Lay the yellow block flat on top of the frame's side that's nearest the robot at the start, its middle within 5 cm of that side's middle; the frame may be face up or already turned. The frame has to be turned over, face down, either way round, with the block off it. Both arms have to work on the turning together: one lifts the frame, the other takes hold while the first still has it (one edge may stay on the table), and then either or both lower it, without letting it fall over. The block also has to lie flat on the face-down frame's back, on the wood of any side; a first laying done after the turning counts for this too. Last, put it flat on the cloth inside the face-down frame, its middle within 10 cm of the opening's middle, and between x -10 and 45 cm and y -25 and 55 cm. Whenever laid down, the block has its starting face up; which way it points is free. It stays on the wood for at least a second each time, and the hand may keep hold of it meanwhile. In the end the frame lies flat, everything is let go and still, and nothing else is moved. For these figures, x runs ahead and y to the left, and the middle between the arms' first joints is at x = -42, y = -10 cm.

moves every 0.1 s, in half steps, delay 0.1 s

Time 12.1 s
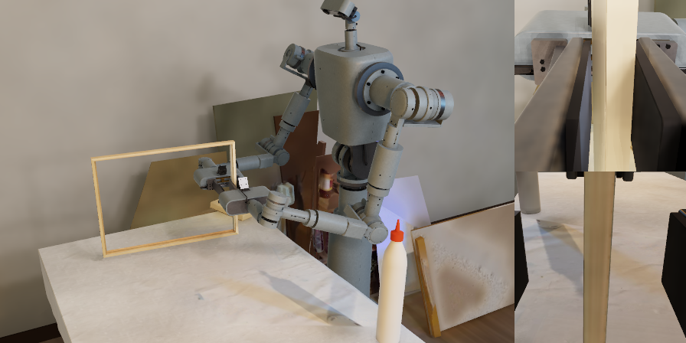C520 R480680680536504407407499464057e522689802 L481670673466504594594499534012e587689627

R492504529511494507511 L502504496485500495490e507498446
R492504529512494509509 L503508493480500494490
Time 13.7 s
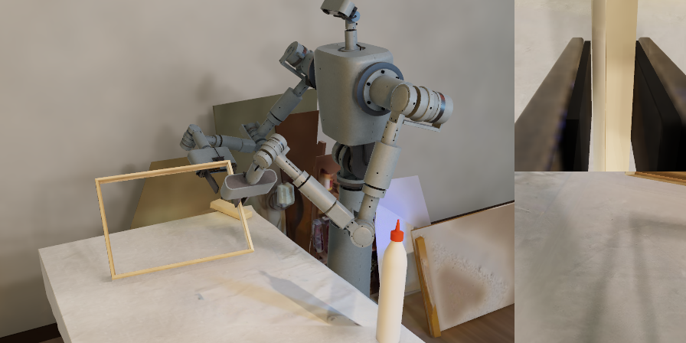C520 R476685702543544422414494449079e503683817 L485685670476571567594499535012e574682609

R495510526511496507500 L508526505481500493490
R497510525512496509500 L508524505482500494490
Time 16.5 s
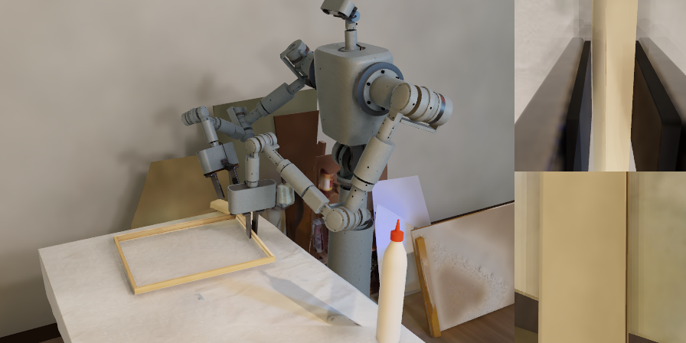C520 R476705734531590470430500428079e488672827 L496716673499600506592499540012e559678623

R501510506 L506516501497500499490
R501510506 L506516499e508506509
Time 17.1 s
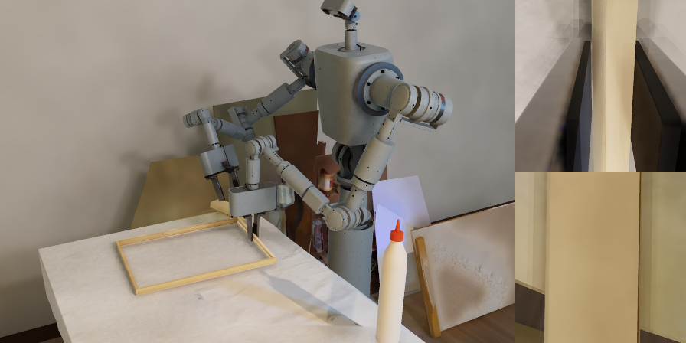C520 R476707736531590470431500428079e489673829 L497719674500600502592499540012e560679626

R499506503 L504512500497500499490
R499506503 L503512501
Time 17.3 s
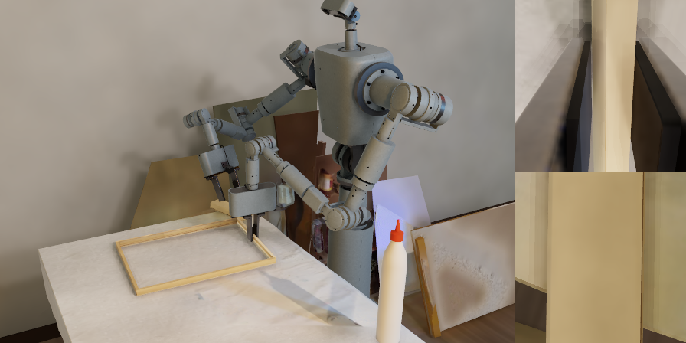C520 R476708736531590470431500428079e490673829 L497720674500600502592499540012e560679626

R501504502 L503512501
R501504502 L502512499
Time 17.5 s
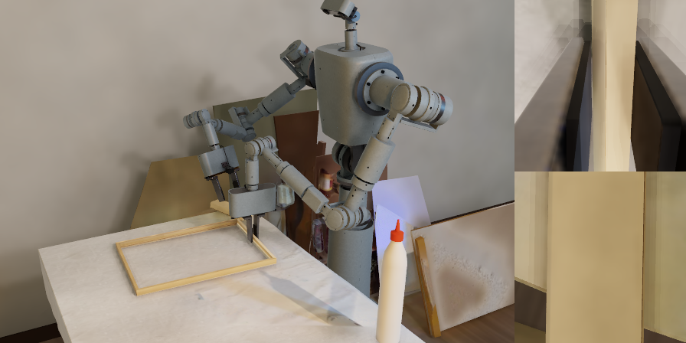C520 R476708736531591470431500428079e490673829 L497720674501600501592499540012e560678626

R499506503 L502512499e509506504
R499506503 L502512499e509506504
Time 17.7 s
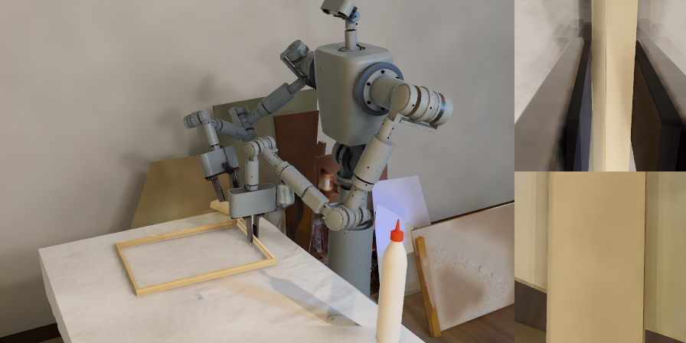C520 R476709736530591470431500428079e490673829 L496720674500600501592499540012e560679626

R499504503 L503512501
R501504502 L503510501498500501490
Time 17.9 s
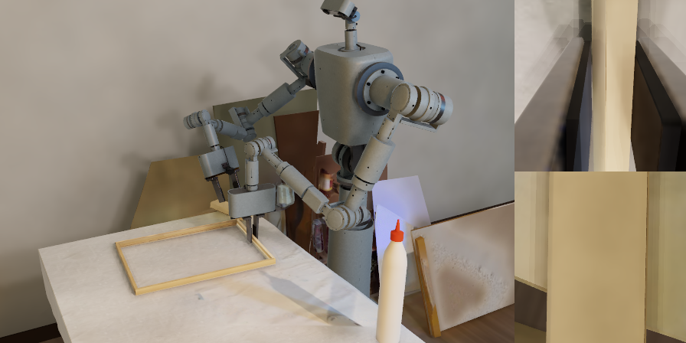C520 R476709737530591470431499428079e490673830 L496721674500600501592499539012e560679627

R501506502 L504512500
R499506503 L504512500
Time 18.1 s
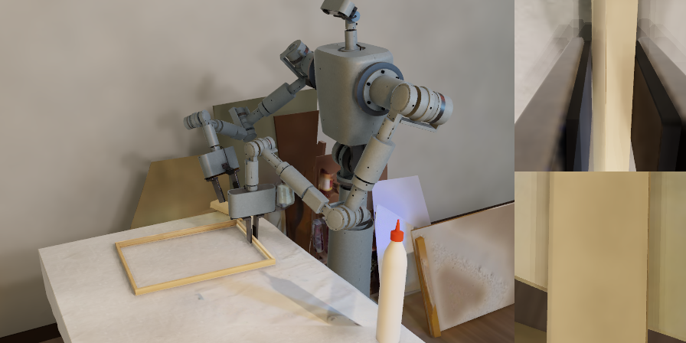C520 R476710737530591470431499428079e490673830 L496721674500600501592500540012e561679627

R499504503 L502512499
R501504502 L502512499497498499490
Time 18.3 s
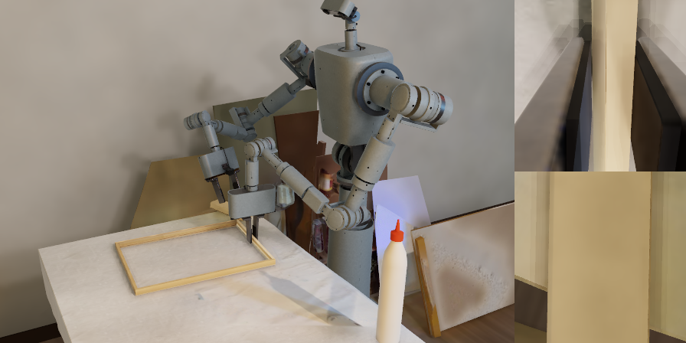C520 R476710737530591470431499428079e491673830 L496721674500600501592500540012e561679627

R501504502 L502510499
L503508501
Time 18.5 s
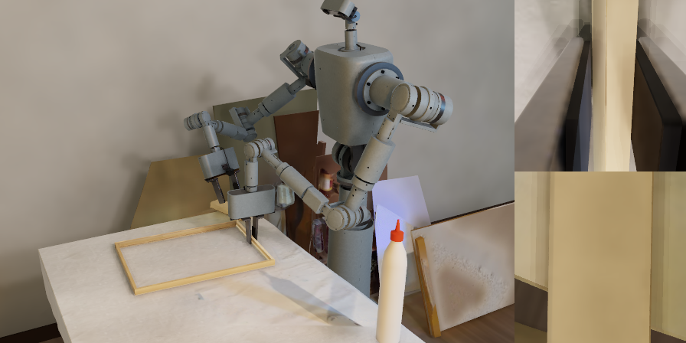C520 R476710737530591470431499428079e491673830 L496722674500600500592500540013e560679628

L503508498
L503508498
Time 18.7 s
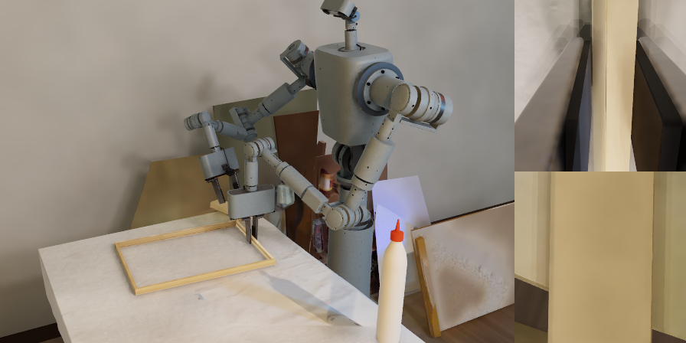C520 R476710737530591470431499428079e491674830 L496722674500600500592500540013e560679628

L502508499
L502506499
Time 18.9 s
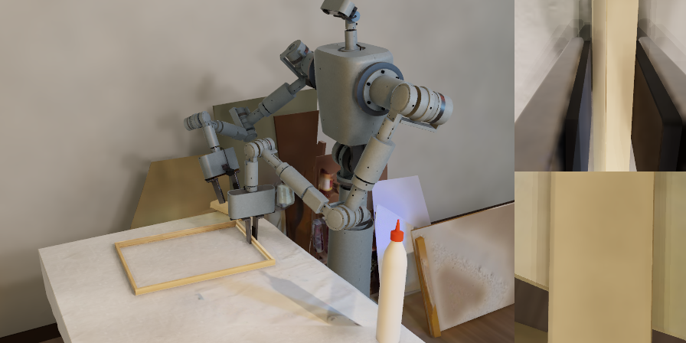C520 R476711737530591470431499428079e491674830 L496722674500600500592500540013e560679628

L502504499
hold
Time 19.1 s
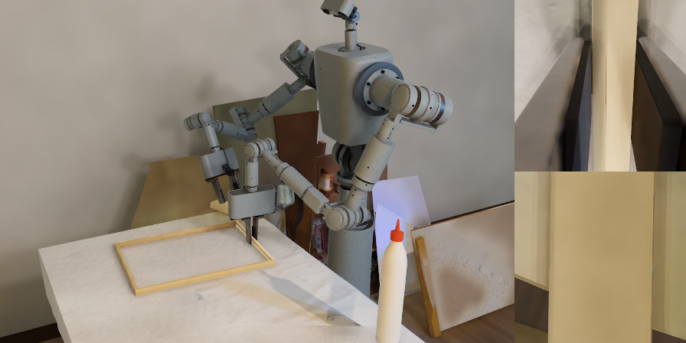C520 R476711737530591470431499428079e491674831 L496722674500600500592500540012e560679627

hold
R499510498 L502502499500500500534
R495520496502502499500 L502502499500500500534
R499522498 L500502500500500500522
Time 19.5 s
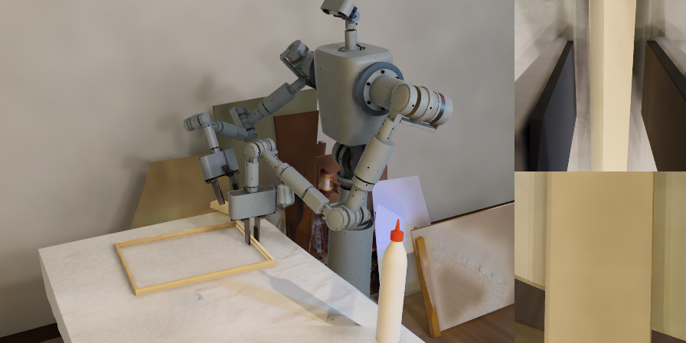C520 R476712737530591471431500428079e491674831 L496722674500600499591500541034e561679627

R500522500
R500524500 L500488500
